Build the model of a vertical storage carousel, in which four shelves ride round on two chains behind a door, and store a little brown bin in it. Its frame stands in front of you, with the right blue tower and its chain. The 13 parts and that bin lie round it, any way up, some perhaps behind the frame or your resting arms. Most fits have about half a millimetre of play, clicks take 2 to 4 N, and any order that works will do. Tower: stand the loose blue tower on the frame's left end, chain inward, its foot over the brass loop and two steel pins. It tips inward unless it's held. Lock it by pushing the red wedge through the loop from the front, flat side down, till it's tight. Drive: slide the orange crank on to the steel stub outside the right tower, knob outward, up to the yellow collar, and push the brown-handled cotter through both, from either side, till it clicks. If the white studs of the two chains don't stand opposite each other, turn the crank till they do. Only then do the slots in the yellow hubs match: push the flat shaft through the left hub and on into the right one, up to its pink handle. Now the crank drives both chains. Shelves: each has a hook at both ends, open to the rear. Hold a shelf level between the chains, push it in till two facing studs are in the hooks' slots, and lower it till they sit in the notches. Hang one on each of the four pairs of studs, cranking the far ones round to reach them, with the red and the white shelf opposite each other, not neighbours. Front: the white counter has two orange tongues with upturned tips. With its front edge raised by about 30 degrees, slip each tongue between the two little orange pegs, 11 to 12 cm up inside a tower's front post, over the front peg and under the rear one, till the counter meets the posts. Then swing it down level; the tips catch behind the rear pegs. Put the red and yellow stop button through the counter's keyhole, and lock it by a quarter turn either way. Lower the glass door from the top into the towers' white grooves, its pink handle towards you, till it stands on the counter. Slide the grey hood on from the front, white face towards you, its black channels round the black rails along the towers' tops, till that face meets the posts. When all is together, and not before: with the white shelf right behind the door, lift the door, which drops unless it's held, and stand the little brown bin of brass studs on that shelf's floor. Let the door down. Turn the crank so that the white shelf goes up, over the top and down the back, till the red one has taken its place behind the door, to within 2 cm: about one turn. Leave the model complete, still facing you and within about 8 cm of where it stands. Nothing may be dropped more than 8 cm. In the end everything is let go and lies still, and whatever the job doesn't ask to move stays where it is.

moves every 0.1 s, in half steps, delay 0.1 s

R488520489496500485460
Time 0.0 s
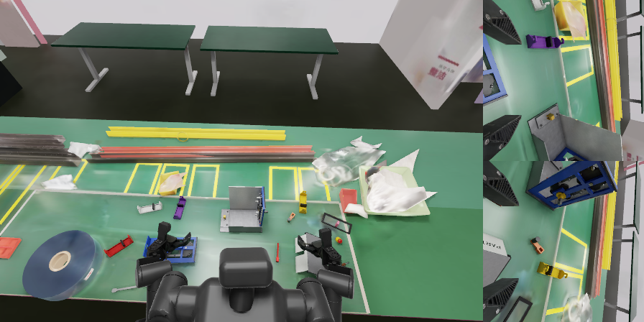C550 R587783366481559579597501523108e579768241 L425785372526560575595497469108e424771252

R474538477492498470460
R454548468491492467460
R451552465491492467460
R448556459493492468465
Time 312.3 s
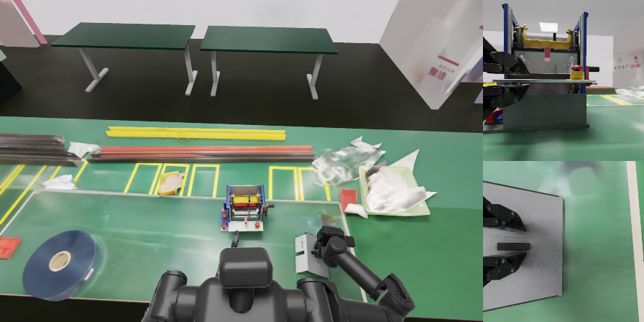C550 R604816348499600500487500401032e628727274 L498801373526500597500600500018e420773265

R500472500500500500473 L464516467510512510500
R500442500500500500490 L440514477503502502500
R502442504501500498489 L445504488
R478456511505490503489 L444504503494496498500
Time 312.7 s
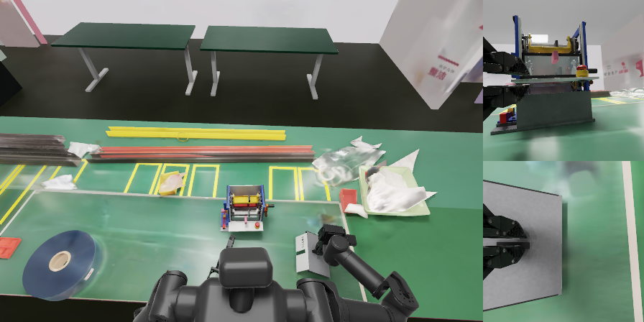C550 R605808349499600500486500401012e629724274 L488803368531494595496600507018e410769264

R449464513509480509490 L438498515489494495500
R442464516512478511490 L432494521492492494500
R442464516512484514490e494522481 L438492522493492495500
R441462515511486515490e489536480 L438492525494494498500
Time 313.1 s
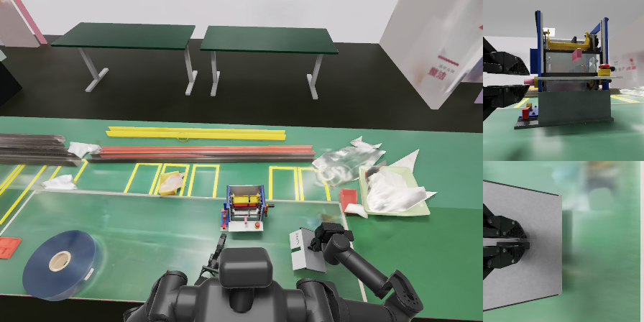C550 R594801351491599506499506400012e630722273 L476802371526500596500600500018e403764263

R435462516513488516490 L439490528494496498500
R459474513510492510490 L460494518
R457474509509494511490 L485496507
R446466511510496517490
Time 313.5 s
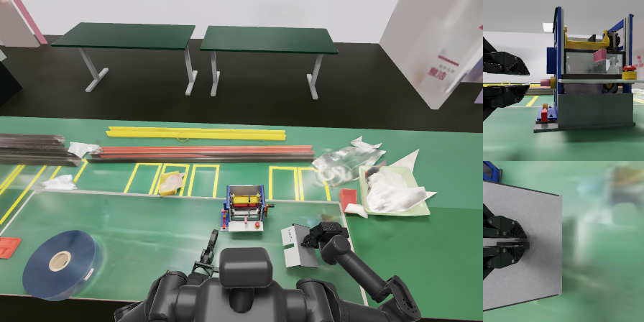C550 R584795354481598512504513401012e628727270 L468801375525502597500600498018e398761264

R435456516512494518490
R458468512509496511490
R458466512509498511490e483536496
R446460511510500517490e479546495
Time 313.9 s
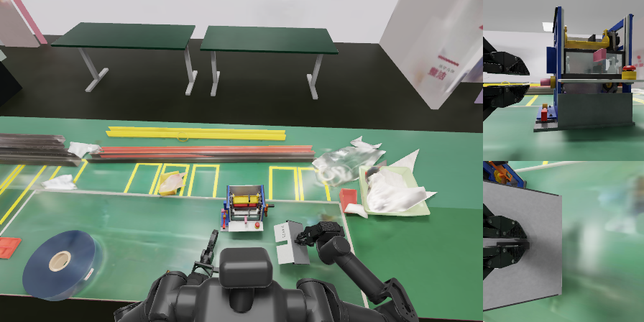C550 R575789355471594517505519402012e626732270 L468801375525502597500600497018e398761264

R435452513513500519490
R457466509508500513490
R457464509506502512490
R447458509508506513490
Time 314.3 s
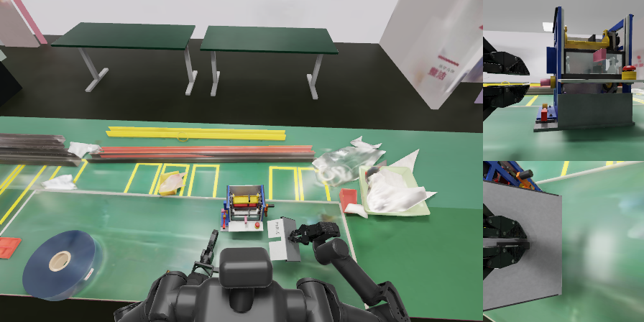C550 R565782357462590522501525403012e623738270 L468801375525502597500600498018e398761264

R435450508510506517490e476544517
R455464505506502512490e478540511
R455464508508504510490
R448456508508508510490
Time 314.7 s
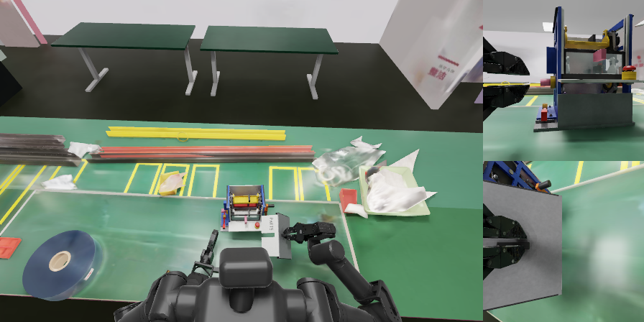C550 R556775358456585527495528404012e620743272 L468801375525502597500600498018e398761264

R437448507509508511490
R457462506507506507490
R458458507508502503490
R449452510509504501490
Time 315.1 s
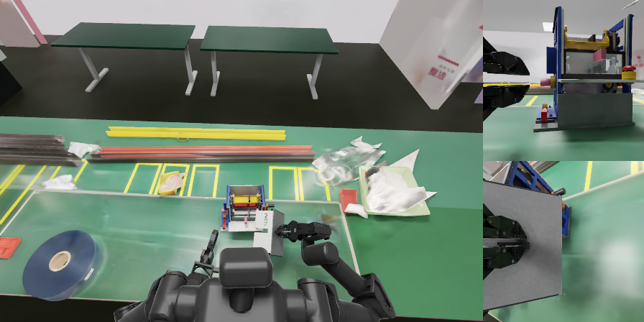C550 R547768358452582533488531406012e619745280 L468801375525502597500600498018e398761264

R440442512512502501490e488488590
R458458507510500500490e488492562
R455460508515490493490
R445456508516480487490
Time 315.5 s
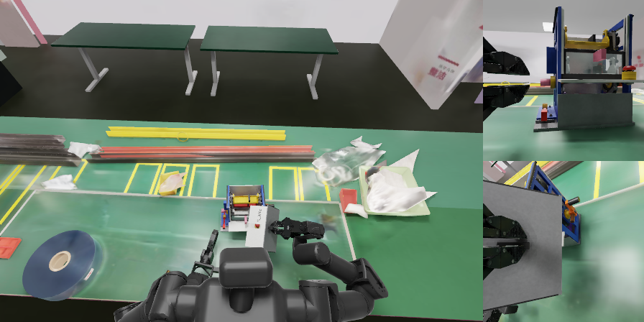C550 R537759360453580538487537408012e617741295 L468801375525502597500600498018e398761264

R451458510516482487490
R456466511517480483490
R450474509519474477490
R449480510520472472490
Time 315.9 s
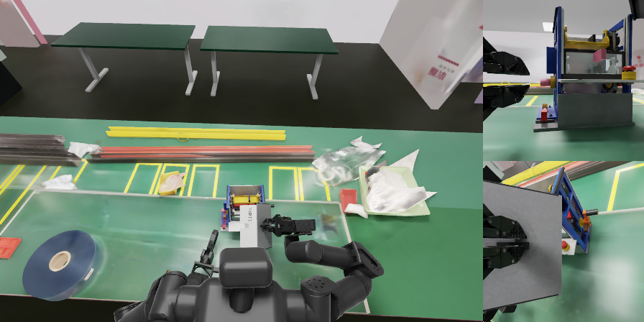C550 R527753361457581540506547412012e614732310 L468801375525502597500600498018e398761264

R453488511520474472490
R461496510520476472490
R464498509520476472490e474418558
R468498507520476472490e475416549
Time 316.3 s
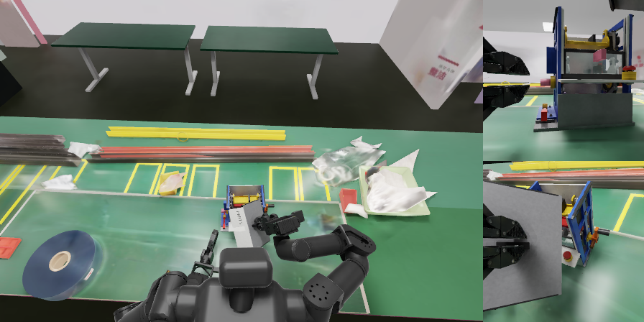C550 R519754363466584543531553421012e609719323 L468801375525502597500600498018e398761264

R474494509522476472490
R476496510521474473490
R480500508521474473490
R483500507518474474490
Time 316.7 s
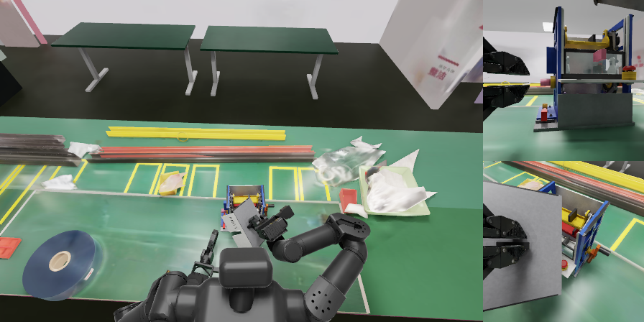C550 R514754364473583550554555436012e604706331 L468801375525502597500600498018e398761264

R482502505516472474490
R485498507516472474490e483440510
R487498505516472474490e483436507
R488496506514472473490
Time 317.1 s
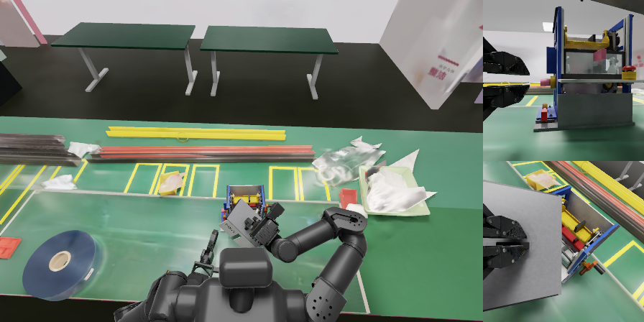C550 R511755364478582552575549455012e601697333 L468801375525502597500600498018e398761264

R491500506513472475490
R492502504510472472490
R492502504508472471490e480450503
R494500505507474473490e476446503
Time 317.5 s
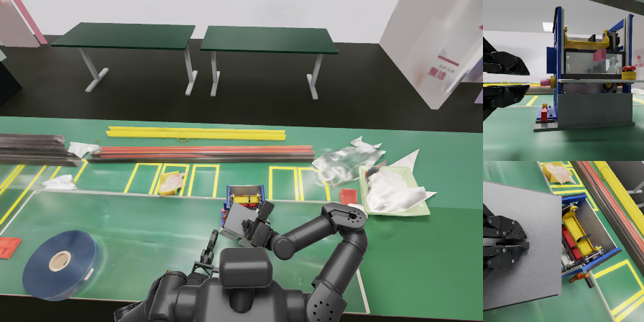C550 R509756364483584552590535474012e598689334 L468801375525502597500600498018e398761264

R495498507508474471490
R498500506505476469490
R500504503499478467490
R501500506499478467490
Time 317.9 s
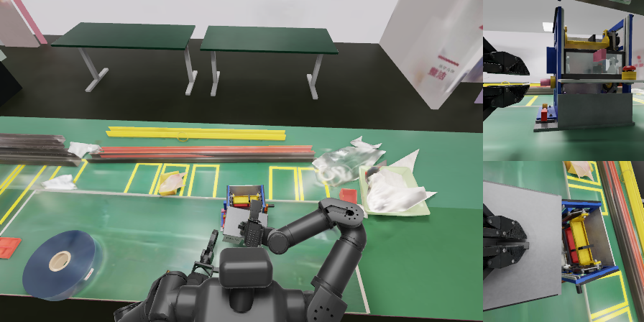C550 R508758363492586550599514492012e592681335 L468801375525502597500600498018e398761264

R500496507500478468490e462454502
R500494507503488482490e474466499
R501494508503496495490
R501496506
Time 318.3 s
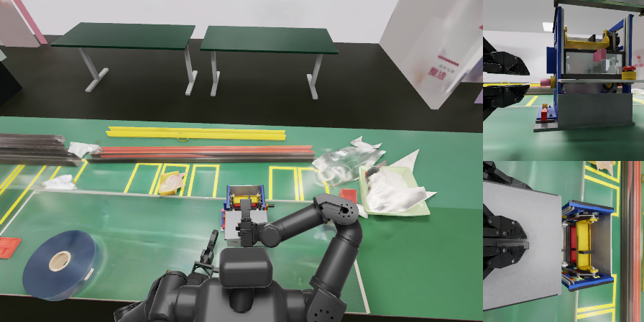C550 R508758363499587549600501502012e588676336 L468801375525502597500600498018e398761264

R502496504
R502496504
R502496504
R502498504
hold
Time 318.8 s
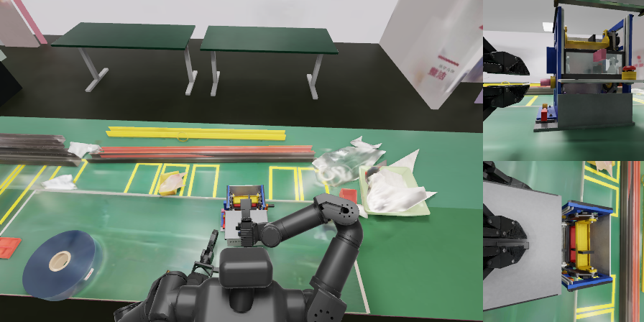C550 R508758364499587550600501502012e588675335 L468801375525502597500600498018e398761264

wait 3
R499496504
R501494508
R500494507
R500494507
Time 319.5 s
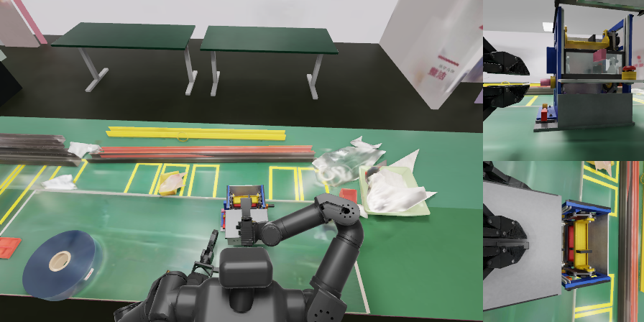C550 R509757365499587550600500502012e588675335 L468801375525502597500600498018e398761264

R499492509
R499494509e498488496
R499496509e497490498
R500498510
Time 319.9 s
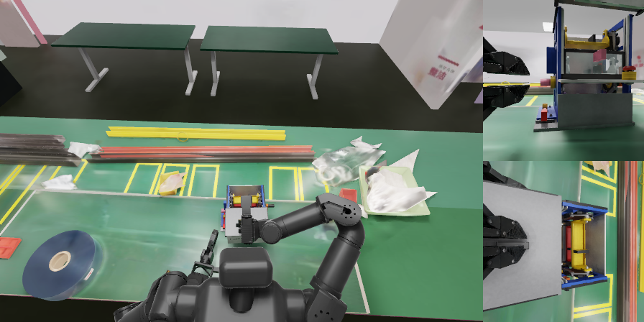C550 R509756367499587550600500502012e589674334 L468801375525502597500600498018e398761264

R499500512
R499502512
R498502513
R497500515
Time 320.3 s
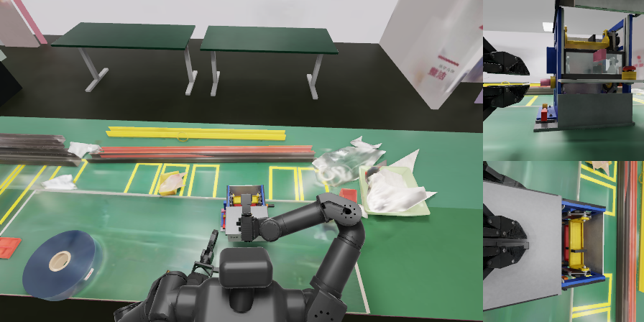C550 R509756369499587550600500502012e589674334 L468801375525502597500600498018e398761264

R497500515
R497500515
R498500513
R497500515
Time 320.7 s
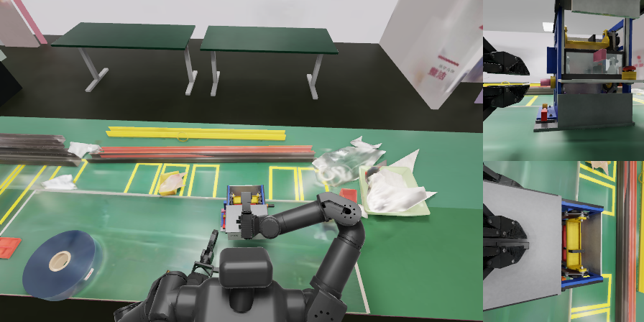C550 R509756371499587550600500502012e589674334 L468801375525502597500600498018e398761264

R498500516
R498500516
R498500513
R498500513
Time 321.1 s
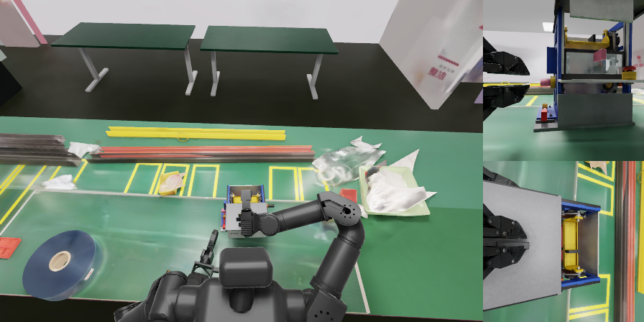C550 R509756374499587550600500502012e589674334 L468801375525502597500600498018e398761264

R498500513
R497500515
R497500515
R498500513
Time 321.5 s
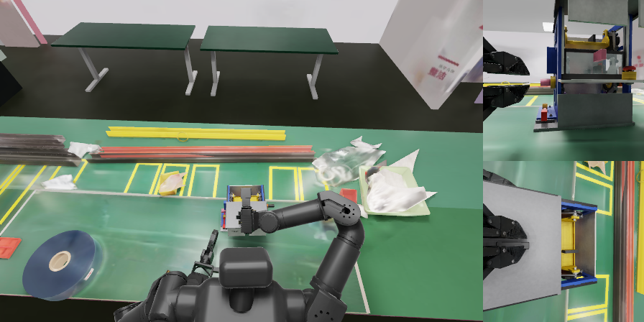C550 R509756377499587550600500502012e588674335 L468801375525502597500600498018e398761264

R498500513
R498500513
R498500513e501514506
R498500513e500514507
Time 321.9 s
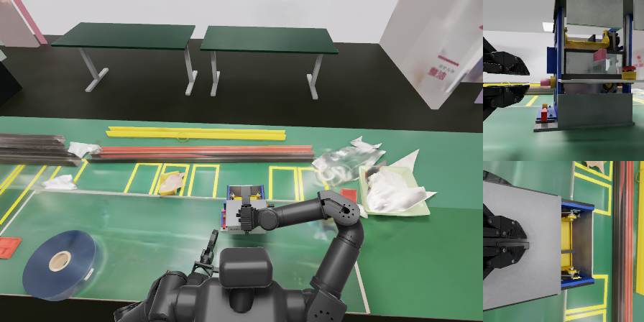C550 R508756379499587550600500502012e588674335 L468801375525502597500600498018e398761264

R498500516
R500500514
R500500514
R500500500
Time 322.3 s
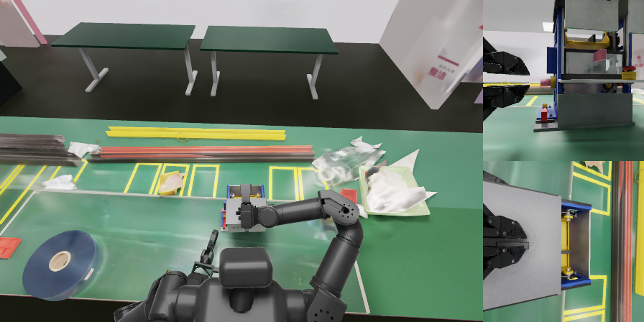C550 R508756381499587550600500502012e588676335 L468801375525502597500600498018e398761264

R500500500
hold
hold
hold
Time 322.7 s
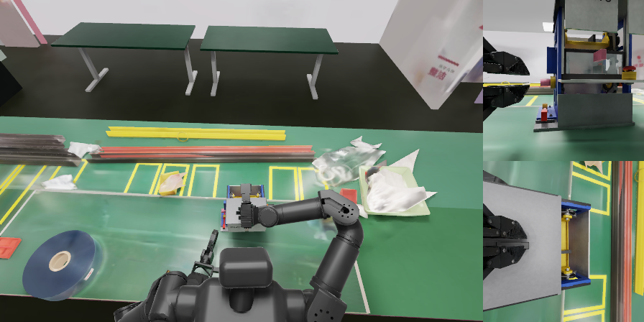C550 R509756381499587550600500502012e588676335 L468801375525502597500600498018e398761264

R498500506
R499500512
R500500514
R500500514
R498498513
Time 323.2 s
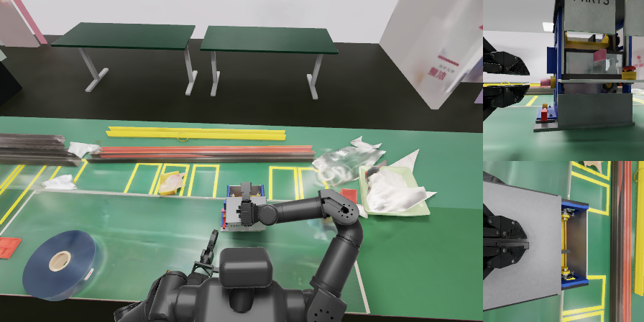C550 R509756384499587550600500502012e588676336 L468801375525502597500600498018e398761264

R500498514
R500498514
R500498514
R500500500
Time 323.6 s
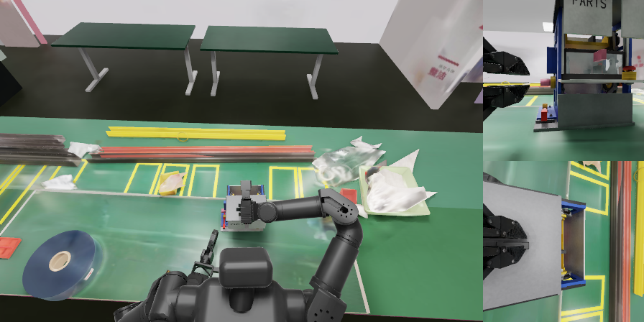C550 R508756386499587549600500502012e588676336 L468801375525502597500600498018e398761264

R500500500
hold
hold
hold
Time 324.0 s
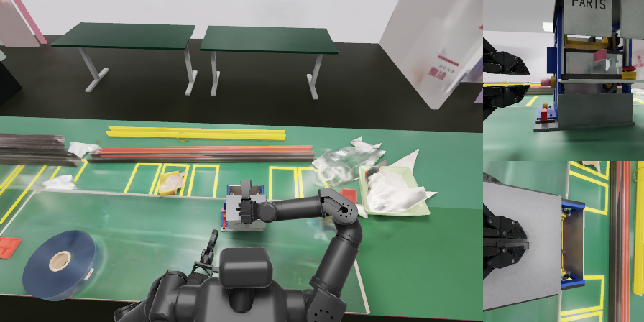C550 R508757386499587550600500502012e588676336 L468801375525502597500600498018e398761264

R500500507
R499500512
R499500512
R501500513
R500498514
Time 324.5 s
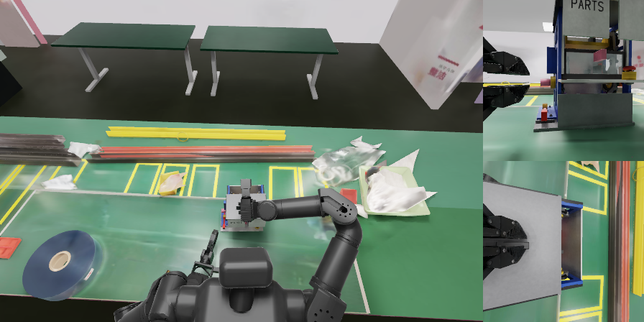C550 R508757388499587550600500502012e588676336 L468801375525502597500600498018e398761264

R500498514
R500498514e502514504
R500498514e504516505
R500498514
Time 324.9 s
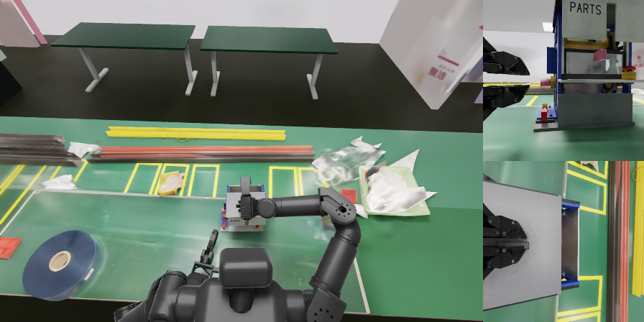C550 R508757391499587550600500502012e587677337 L468801375525502597500600498018e398761264

R501498513
R500498514
R500498514
R500498514
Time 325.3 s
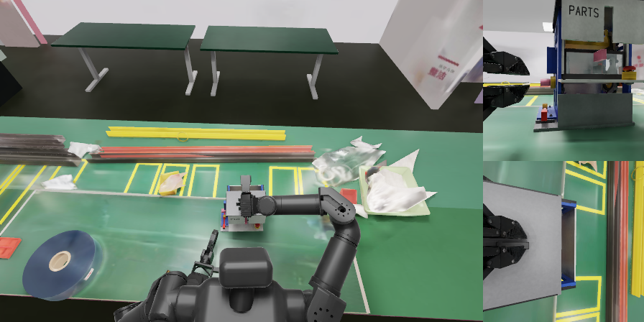C550 R508757393499587549600500502012e587678337 L468801375525502597500600498018e398761264

R500498514
R500498514
R500500500
R500500500
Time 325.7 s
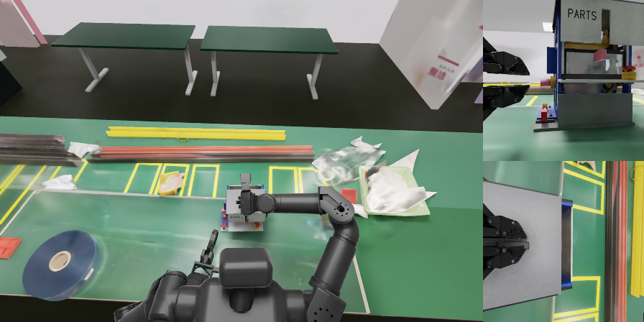C550 R508757395499587550600500502012e586678337 L468801375525502597500600498018e398761264

hold
hold
R499500504
R500500510
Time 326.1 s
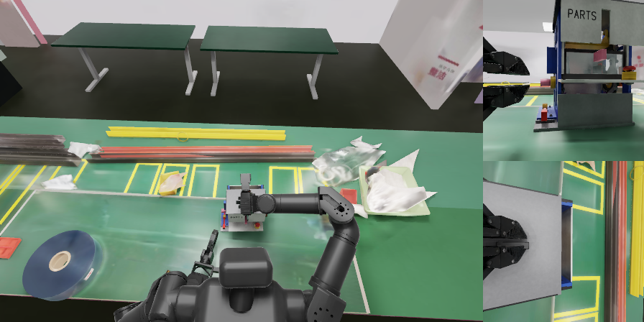C550 R508757395499587550600500502012e586678338 L468801375525502597500600498018e398761264

R500500514
R500498514
R500498514
R500498514e501514506
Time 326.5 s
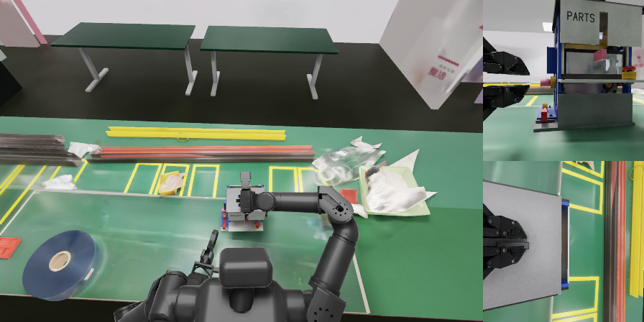C550 R508757397499587550600500502012e586679338 L468801375525502597500600498018e398761264

R500498514e502516504
R500498514
R501498513
R500498514
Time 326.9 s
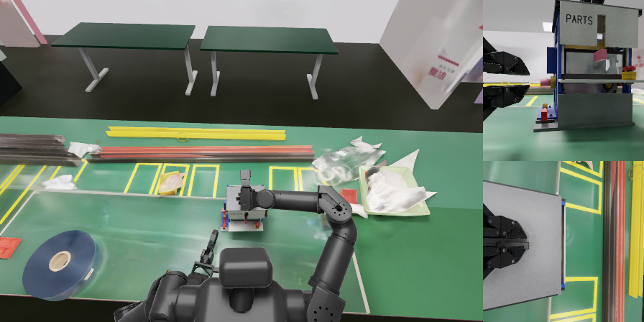C550 R508757400499587549600500502012e585681339 L468801375525502597500600498018e398761264

R501498516
R501496516
R501496516502502501490
R501496516
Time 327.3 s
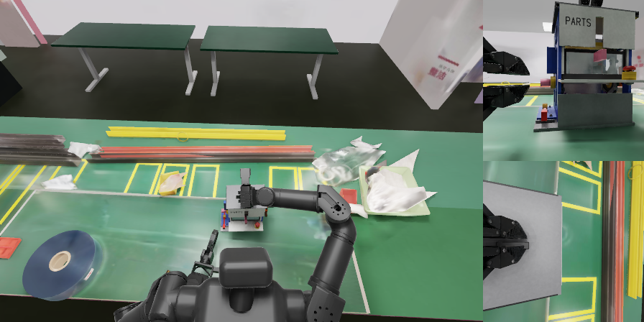C550 R508757402498587549600501502012e584681339 L468801375525502597500600498018e398761264

R502496518
R501496513e500510503
R500500500500500500490
R500500500
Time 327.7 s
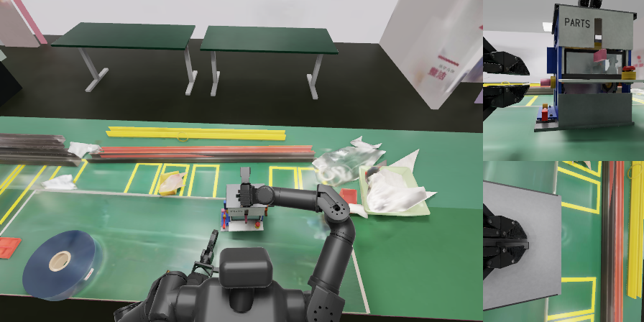C550 R508757403499587549600500502012e584681339 L468801375525502597500600498018e398761264

hold
hold
R502500501500500500516 L487508494493496485538
R502500501500500500516 L475516487484492471538
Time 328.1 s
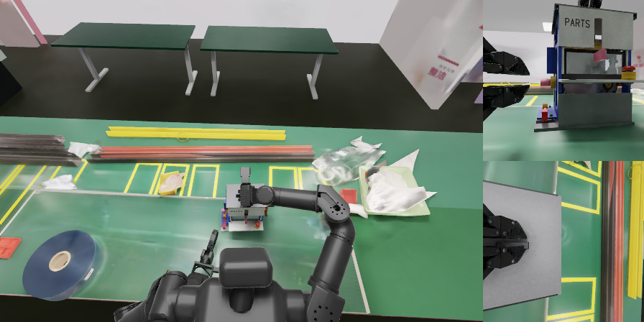C550 R508757403498587549600500502013e584682339 L467802375524503597505600495027e397760263

R500500500500500500513 L470518484480490469528
R500502497500500500506 L470516484481492467511
R499480484 L468516483481492467500
R500460473 L465516483481490467500
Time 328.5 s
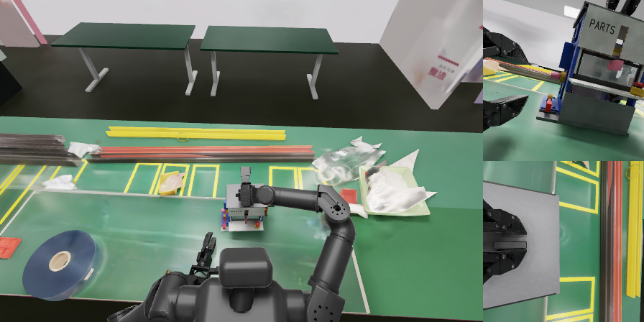C550 R508756403499587550600500502026e585681339 L462806372520512597527595483055e395757260

R497444469 L467514481483490466500
R499442470 L465514480484490467500
R498464482 L463514479484492467500
R499486494e503500500 L464516477484492467500
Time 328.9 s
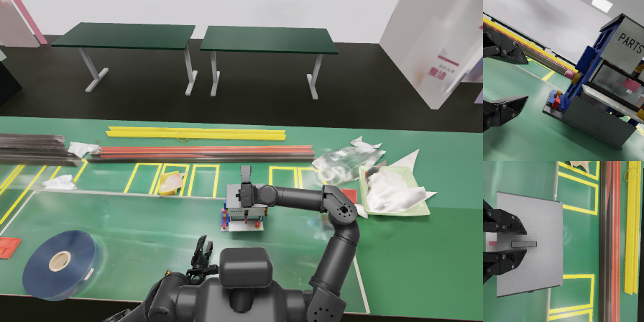C550 R508745398498587550600501502026e587678337 L454810367517521596554580473055e391751255

L461516475484492467500
L461518472484492467500
L459518471484492467500
L460518470485494465500
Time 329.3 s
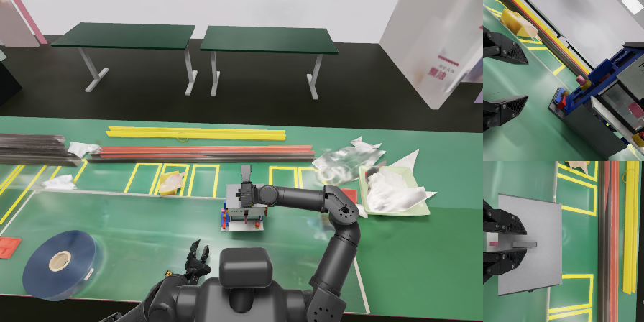C550 R508745398499587550600501502026e587678337 L448812363518526595572563469055e388746252

L457518467485494465500e491472479
L455518466487494466500e493474475
L452514461488492465500
L448514459488494465500
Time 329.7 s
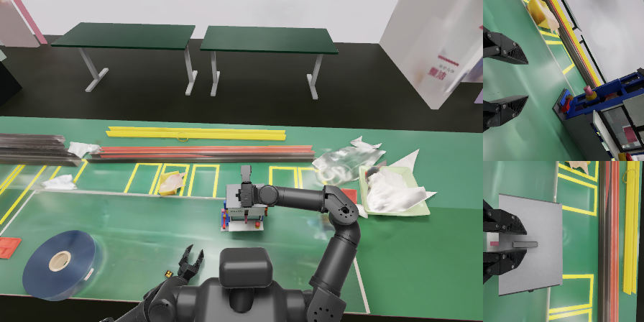C550 R508745397498587550600501502026e587678337 L439815355522530593588534468055e385739249

L445514454490496466500
L441512449490498469500
L459512461494498481500
L458508463498500486500e504492483
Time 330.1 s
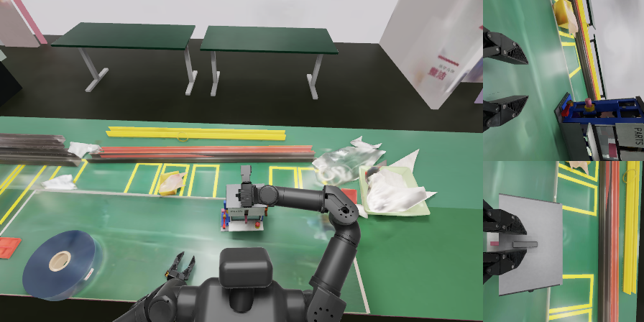C550 R508745397499587550600501502026e587678337 L429817347527530592594513468055e384735246

L452500457499500480500
L439506447498500482500
L460506462498500489500
L462508461500500493500
